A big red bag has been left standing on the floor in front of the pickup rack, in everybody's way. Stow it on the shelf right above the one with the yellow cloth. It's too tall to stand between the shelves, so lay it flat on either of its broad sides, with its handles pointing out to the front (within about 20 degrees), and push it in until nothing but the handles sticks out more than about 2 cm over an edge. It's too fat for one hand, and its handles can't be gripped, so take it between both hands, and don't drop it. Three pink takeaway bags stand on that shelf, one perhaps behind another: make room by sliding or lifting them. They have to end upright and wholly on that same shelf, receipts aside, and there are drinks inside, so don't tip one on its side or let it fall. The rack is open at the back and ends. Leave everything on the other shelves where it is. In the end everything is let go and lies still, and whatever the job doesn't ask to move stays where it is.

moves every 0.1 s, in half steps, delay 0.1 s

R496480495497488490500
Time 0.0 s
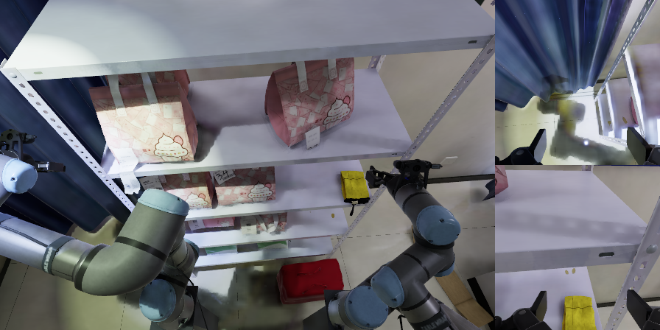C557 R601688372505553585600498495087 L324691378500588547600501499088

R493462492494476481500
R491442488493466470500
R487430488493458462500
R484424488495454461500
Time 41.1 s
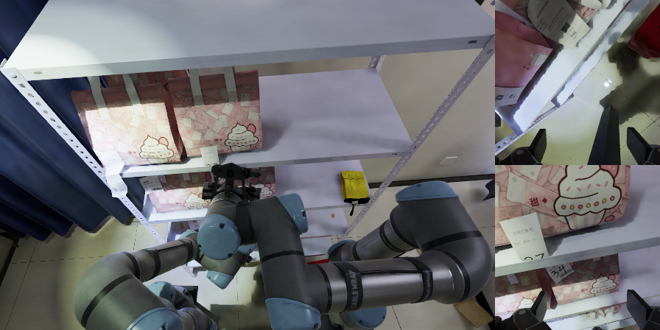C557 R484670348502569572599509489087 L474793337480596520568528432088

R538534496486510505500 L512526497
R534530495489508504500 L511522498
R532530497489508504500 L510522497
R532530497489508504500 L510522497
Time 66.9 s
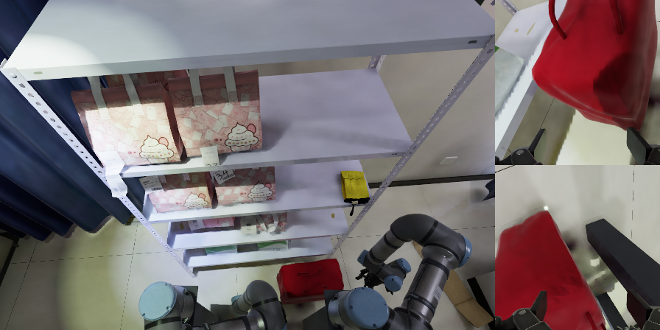C557 R637931323443580482480465409087 L524941313535569563543548423088

R492544504 L513544510
R492546504 L513546510
R491546506 L513546510
R494536505 L511536508
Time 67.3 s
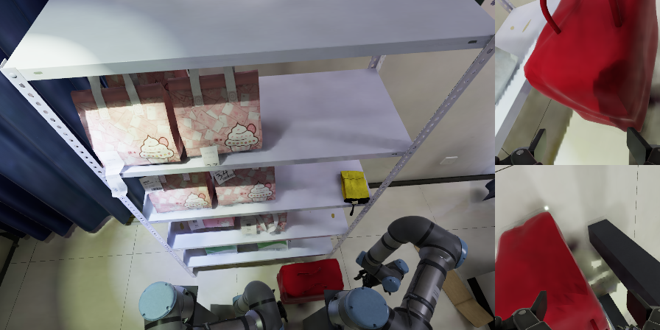C557 R636936323443580482479465409087 L526946314535569563543548423088

R494536505 L511536508
R492536504 L513536510
R491540506 L514540511
R489542504 L514542511
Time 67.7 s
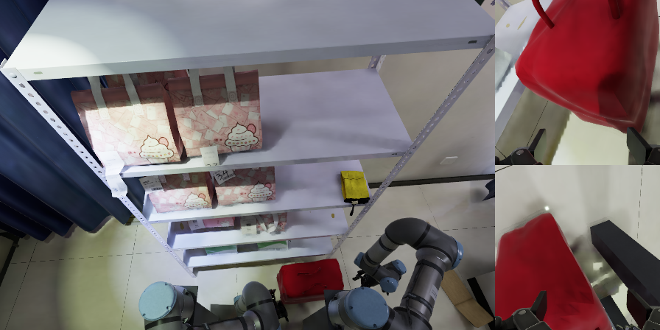C557 R635941324443580482479465409087 L527951315535569563543548423088

R488544506 L516544512
R488542506 L516542512
R488540506 L514542511
R489536504500502500500 L513536510500502500500
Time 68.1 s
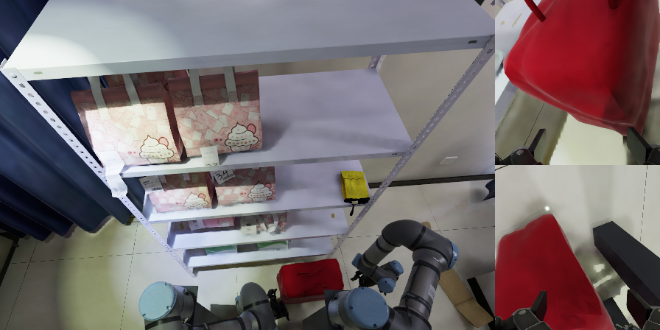C557 R634946324443580482479465409087 L529955316535569563543548423088

R489532504 L514532508
R486528505 L514528508
R485524506 L516524509
R485522506 L516522509
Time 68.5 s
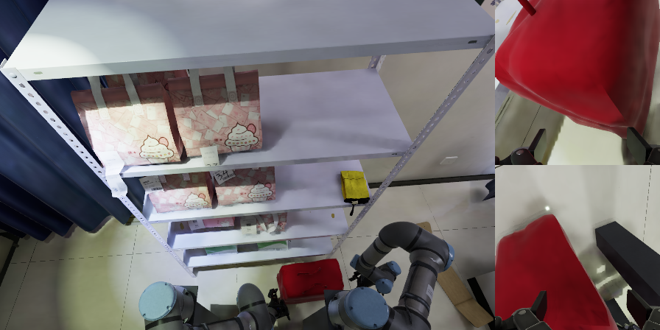C557 R633950325443580483478465409087 L531960318536569563542548423088

R485520506 L514520508
R485518506 L512518507
R486516505 L512516507
R488516506 L511516506
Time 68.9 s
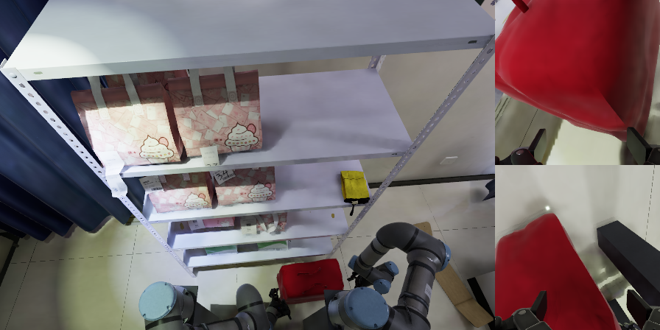C557 R631953326443580483478465409087 L533962318536569563542548423088

R489514504 L511514506
R489512504 L509512504
R492510504 L509512504
R492510504 L506510505
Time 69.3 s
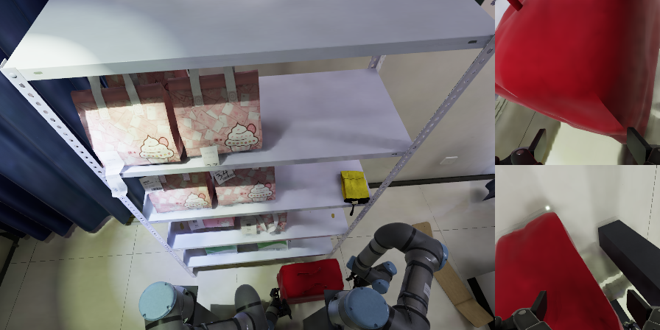C557 R629954326443580483478465409087 L534964319536569563542548423088

R493508502 L506508505
R493508502 L505508504
R495508504 L505508504
R495506504 L505508504
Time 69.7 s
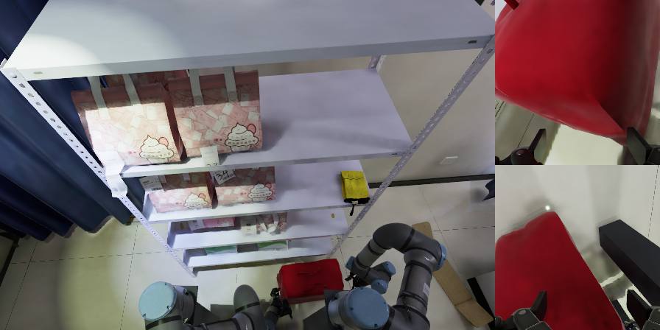C557 R629955326443580483478465409087 L535965319536569563542548423088

R495506504 L505506504
R495506504 L505506504
R495506504 L505506504
R495506504 L503506502
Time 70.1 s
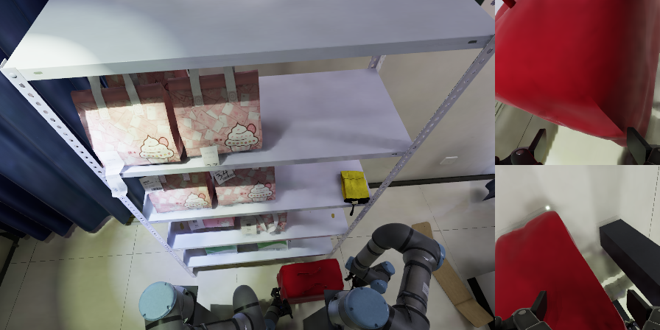C557 R628956326443580483478465409087 L535966320536569563542548423088

R496506502 L503506502
R496506502 L503506502
R496506502 L506506502
R496506502 L504506501
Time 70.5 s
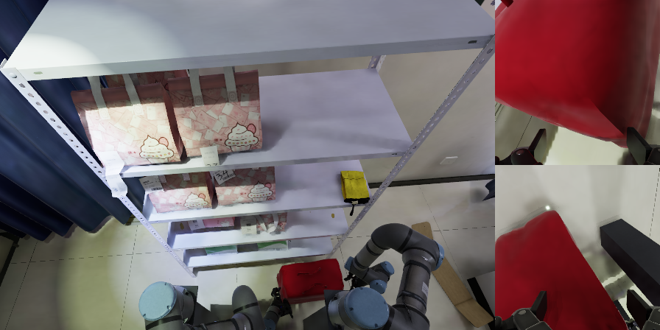C557 R628957327443580483478465409087 L536966320536569563542548423088

R496504502 L503504502
hold
hold
hold
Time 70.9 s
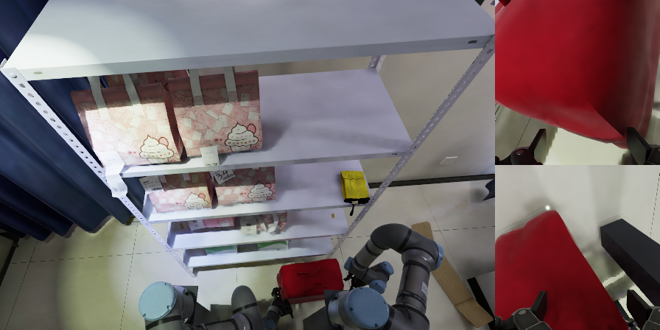C557 R627957327443580483478465409087 L536967320536569563542548423088

hold
R498500503 L502500501
R495500504 L505500504
R491500506 L506502505
R489500504 L506502505
R490500503 L506502505
R489500502 L505500504
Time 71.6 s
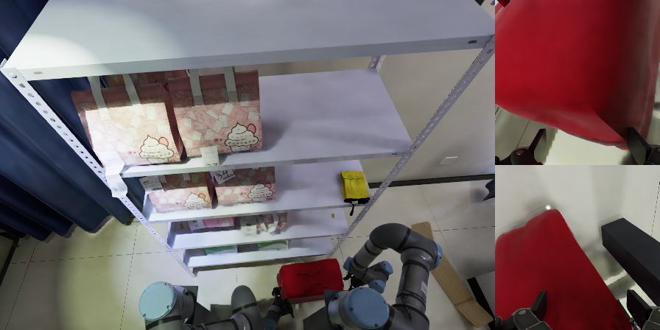C557 R626957327443580483478465409087 L537967321536569563542548423088

R490500503 L505500504
R492500501 L505500504
R492500501 L505500504
R492500501 L503500502
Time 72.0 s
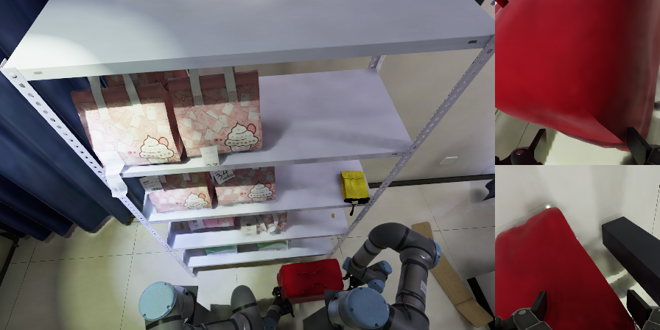C557 R625957328443580483478465409087 L537967321536569563542548423088

R492500501 L503500502
R492500501 L505500504
R493500500 L505500504
R493500500 L506500502
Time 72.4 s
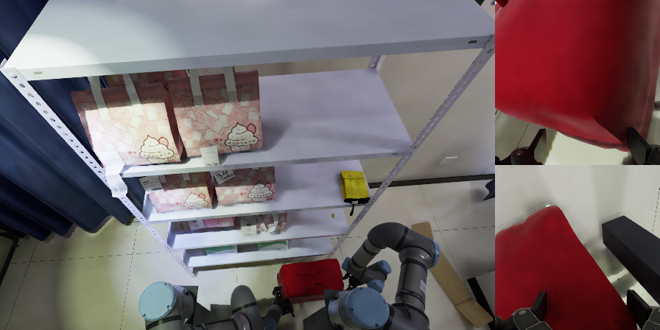C557 R624957328443580483478465409087 L538967322536569563542548423088

R491500498 L506500502
R491498498 L507500500
R490498497 L509498502
R488498496 L512498501
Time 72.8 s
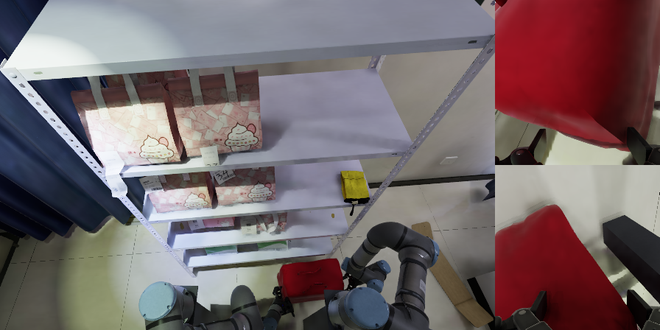C557 R624958329443580483478465409088 L538968322536569563542548423088

R489498494 L512496501
R490498493 L512496501
R490498493 L512494501
R490498493 L513494500
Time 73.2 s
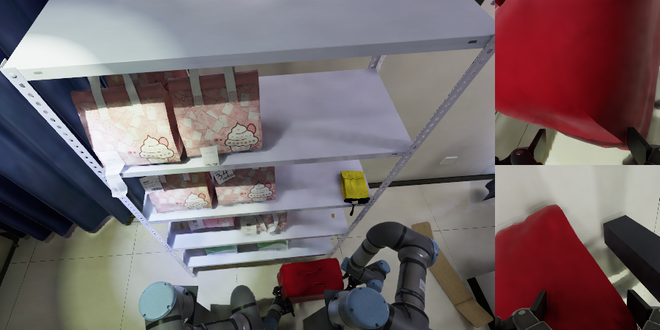C557 R624958329443581484478466409088 L538968322535570563542548423088

R490500493 L513494500
R490500493 L513494500
R490500493 L513494500
R490498493 L513494500
R493486492 L516482499
R494474491 L517470498
R497462488 L521456496
R500454490 L525446497
R501454488 L525444497502502494500
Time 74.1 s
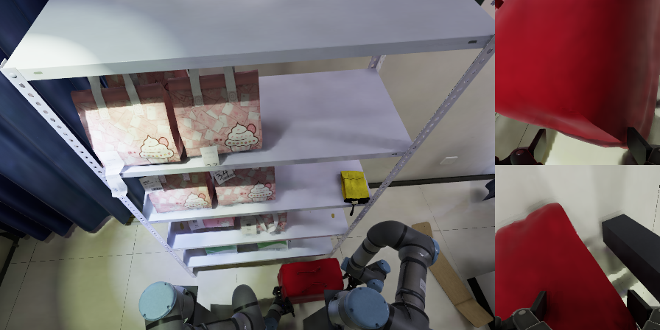C557 R623955329443581483478466409088 L538966322535570562542548423088

R501456488 L524446498
R498466489 L523458500
R497478490 L522468501
R496486492 L520476500
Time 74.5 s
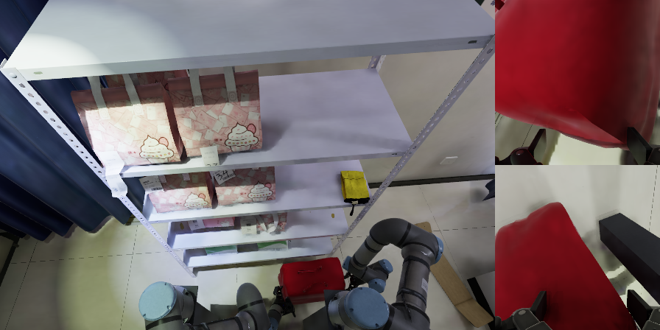C557 R624950328443581484478466409088 L538962321535569563542548423088

R495492494 L519482502
R495496494 L519486502
R495496494 L519486502
R493498492 L519488502
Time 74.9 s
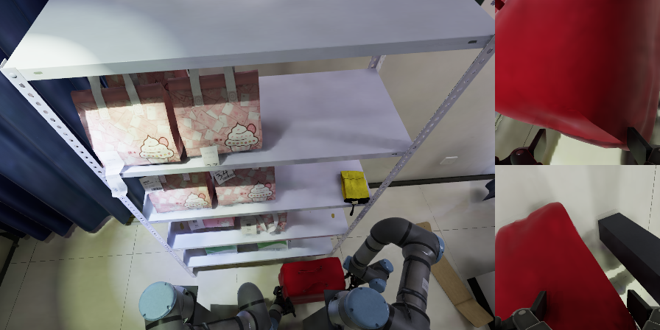C557 R624949328443581484478466409088 L539960321536569563542548423088

R493498492 L519488502
R497480490 L520472500
R498464489 L522454497
R502446487 L525436497
R502434487 L526424495502502494500
R504426485 L526416495502502494500
R504422485 L526412495502504494500
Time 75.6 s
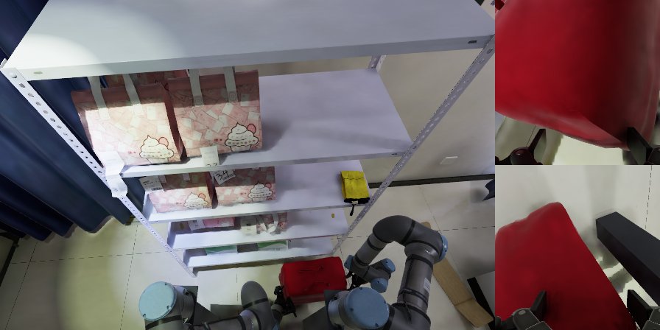C557 R625943327443581484478466409088 L540954321536569563542548423088

R502420484 L525408494502504494500
R502418484 L525406494502504494500
R502416484497500500500 L524404495
R501414486 L522404494
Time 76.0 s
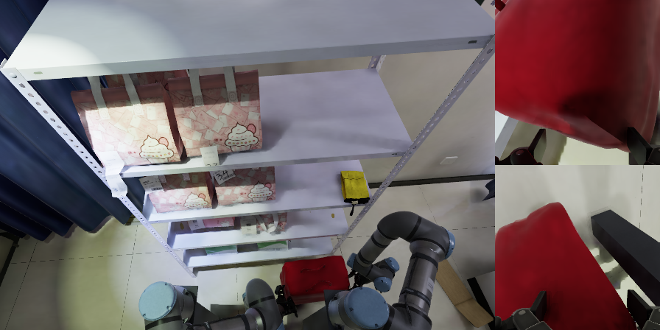C557 R626935327443581483478466409088 L541946320537568563541548423088

R501412486 L522402494
R501412486 L522400494
R501410486 L522400494
R500410487 L520398493
